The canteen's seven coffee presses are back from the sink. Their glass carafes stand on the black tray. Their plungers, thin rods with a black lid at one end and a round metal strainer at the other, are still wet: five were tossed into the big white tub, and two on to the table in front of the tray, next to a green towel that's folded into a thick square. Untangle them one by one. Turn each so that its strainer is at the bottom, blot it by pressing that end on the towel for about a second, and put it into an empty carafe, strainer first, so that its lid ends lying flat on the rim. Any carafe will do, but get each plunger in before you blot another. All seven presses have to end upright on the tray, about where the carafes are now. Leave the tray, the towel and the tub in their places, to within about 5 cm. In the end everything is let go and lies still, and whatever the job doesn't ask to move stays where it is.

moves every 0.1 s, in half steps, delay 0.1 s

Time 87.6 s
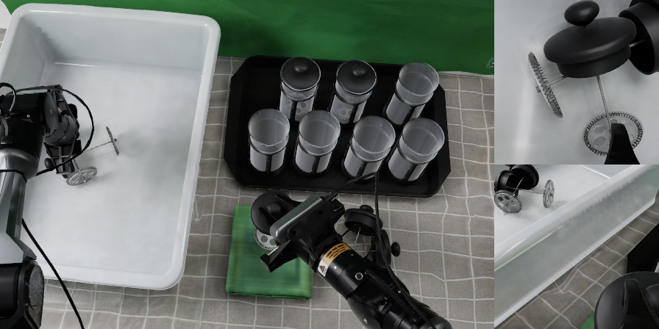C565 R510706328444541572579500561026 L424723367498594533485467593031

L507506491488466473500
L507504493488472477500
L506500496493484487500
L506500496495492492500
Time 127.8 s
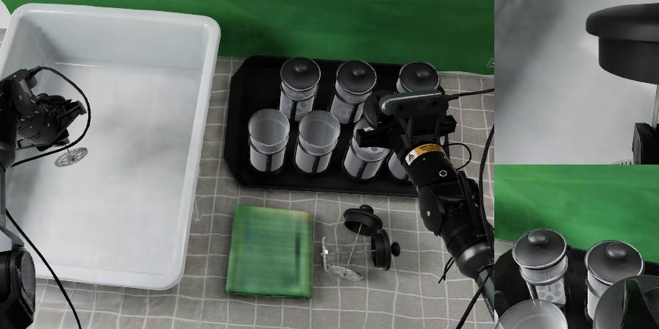C565 R556692366485539591599501516026 L420722366508596526588481544004

R496522498498500500490
R496520498
R496522498
R496522496
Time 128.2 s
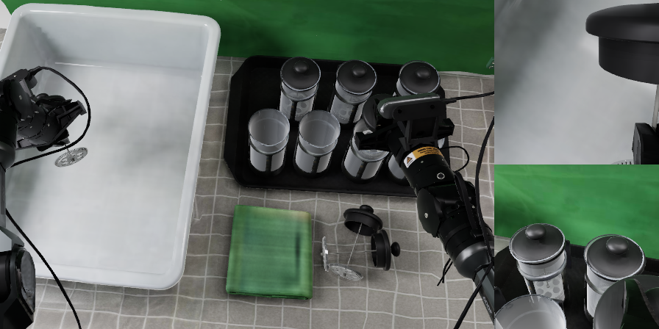C565 R556695366485539591599501516026 L420722366508596526588481544004

R494522497496498500490
R494522497
R494522497
R494522497
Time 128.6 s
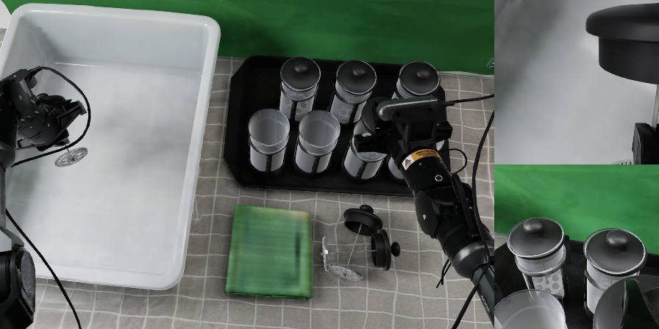C565 R556697366485540590599501516026 L420722366508596526588481544004

R494522499
R496522498
R496520498
R496522496
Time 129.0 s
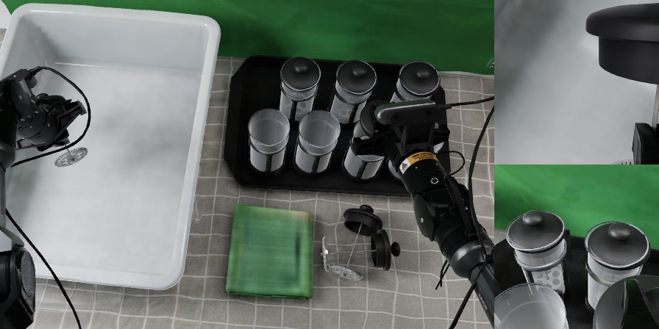C565 R556700366485541590599501516026 L420722366508596526588481544004

R498522496
R498522498
R498522498
R498522498
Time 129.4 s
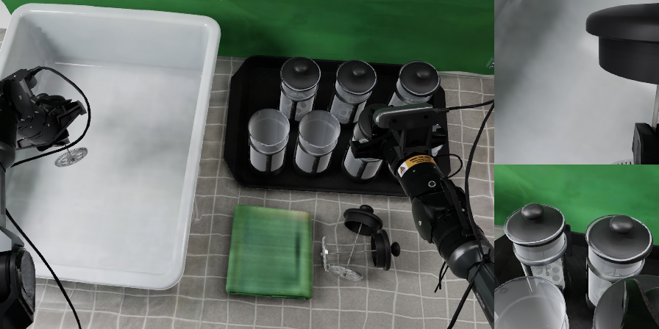C565 R556702366485541590599502516026 L420722366508596526588481544004

R498520498
R498522496
R498522496
R498520498
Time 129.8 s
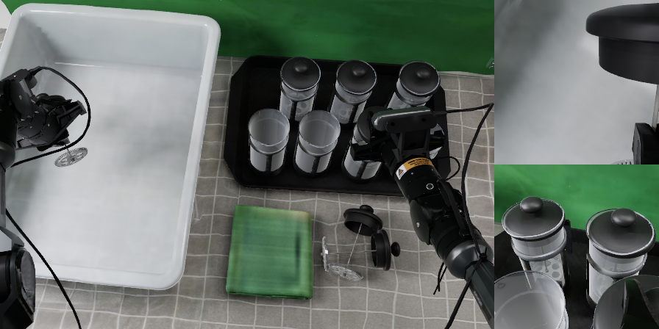C565 R556704366485541590599502516026 L420722366508596526588481544004

R498522498
R498522498
R498520496
R498522496
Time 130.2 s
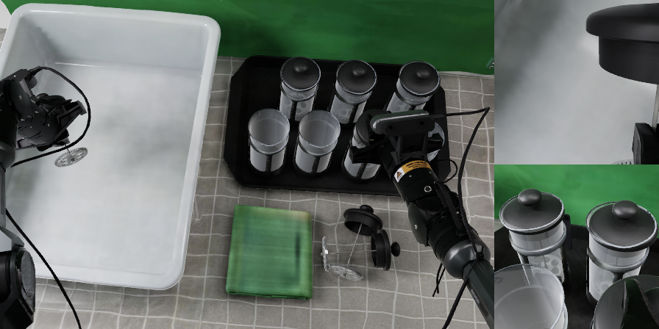C565 R556707367484541590599502516026 L420722366508596526588481544004

R498522498
R498520498
R498522496
R498522496
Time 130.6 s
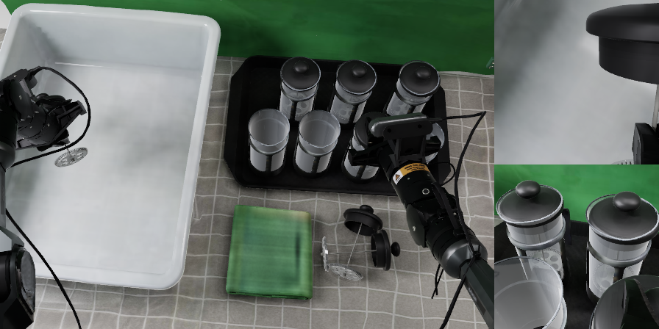C565 R556709367484541590599502516026 L420722366508596526588481544004

R498522496
R498516496
R498510496
R498506496
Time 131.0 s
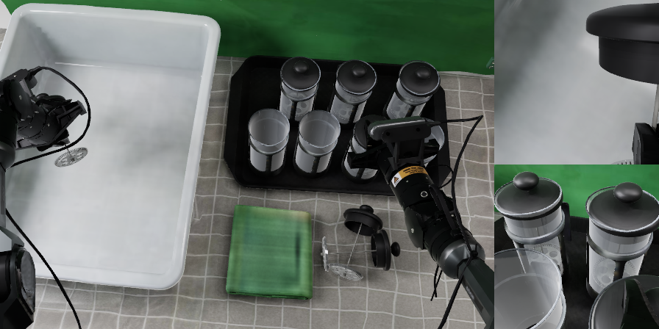C565 R556712367484541590599502516026 L420722366508596526588481544004

R498506496
R498506496
R498506498
R498504498
hold
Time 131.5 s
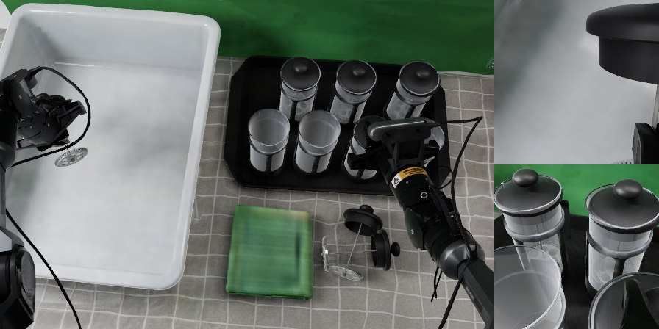C565 R556712366485541590599501516026 L420722366508596526588481544004

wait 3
R500500500500500500522 L526488502506506501497
R500500500500500500522 L551476506512512503497
R500490494500500500518 L571466504520518504497
R501484486 L583464505522522504497
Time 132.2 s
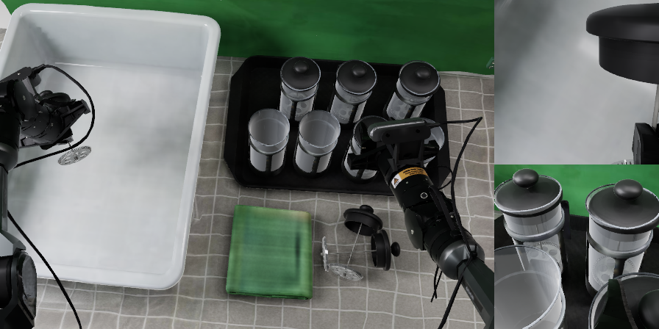C565 R556712366485541590599501516045 L424719366508595529589480541004

R500476480 L585466503524524504497
R501480482 L556478503516516505497
R492474473496498500500 L556478501516516505497
R485468461494496500500 L564474497518518502497
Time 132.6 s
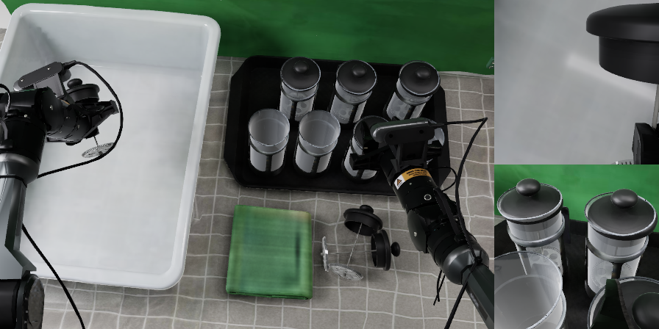C565 R556709365485540591599501516046 L436713366511592538593477528004

R478458452494494500500 L576468494522522502497
R485470463496496500500 L556478497518516502497
R476470456494494500500 L556476493518516502497
R467468447492490503500 L561474489520516502497
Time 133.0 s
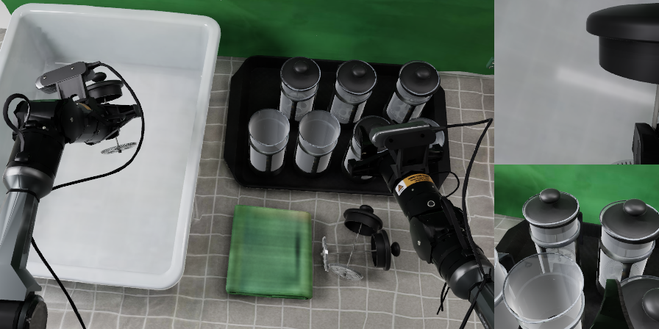C565 R553702359482540590598502519046 L446708365514588546596476517004

R457462435490488503500 L573466484522520502497
R470472452492490503500 L553474492518516502497
R468476450492490503500 L553474488518516501497
R461474443490490503500 L557474483520518500497
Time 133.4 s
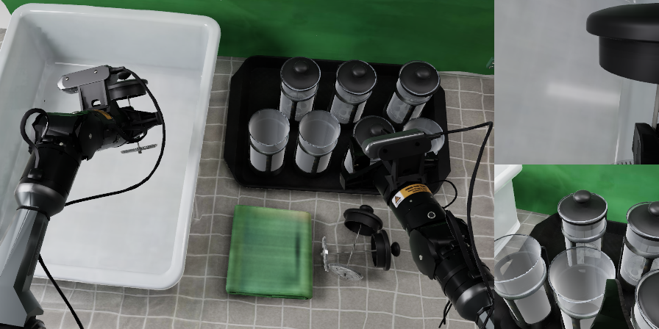C565 R547696351477542588597504524046 L456703362519583552596474506004

R450468432488486505500 L570468476524522500497
R466476449490490503500 L553476484520516500497
R460478455492490501500 L551476482520516500497
R450474454490486503500 L554478477520516498497
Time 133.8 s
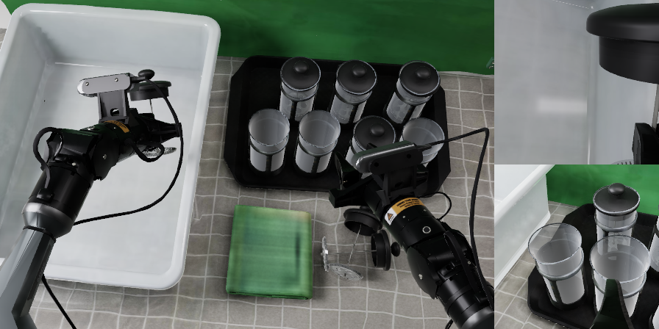C565 R540693343470546584595507530046 L465698358525577558596473494004

R438466449490484505500 L566474468524520498497
R457468461494488502500 L550480478520516498497
R455468462492488503500 L548488476520516498497
R450468456492486503500 L552496472522516498497
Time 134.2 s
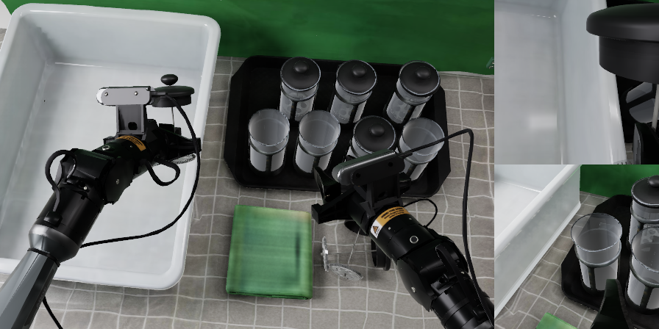C565 R531689336463549579592510537046 L474694353532571563595473482004

R439464447490484503500 L563500463526520496497
R457472459492488503500 L548500474520514496497
R460472457492488503500 L544502472520514494497
R458470449492486501500 L547506464522516494497
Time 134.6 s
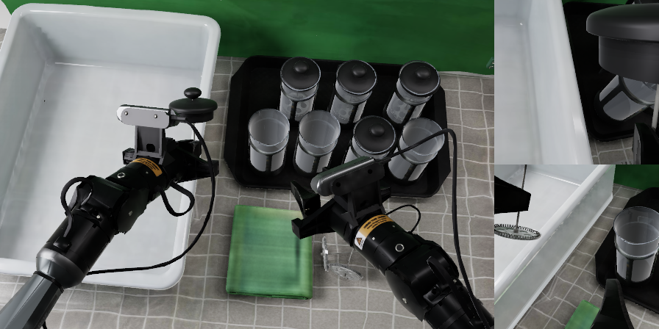C565 R523686329455552573589514544046 L482694348539564566592473471004

R449462438490484503500 L554510451526520494497
R464470453492488503500 L541506466520516494497
R468470450492488503500 L537506463522516494497
R465470441490486501500 L538506455523516492497
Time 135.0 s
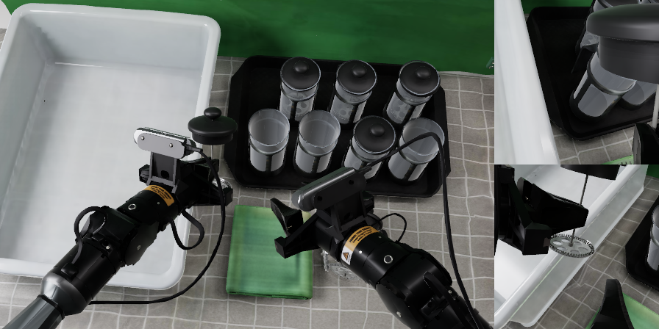C565 R515682322449554567584516551046 L488696341547556568588474460004

R458464427488484501500 L545508440525518490497
R471470446490490503500 L535506457519514492497
R480474453492492503500 L530504451519516490497
R482474455492492501500 L531504439523518488497
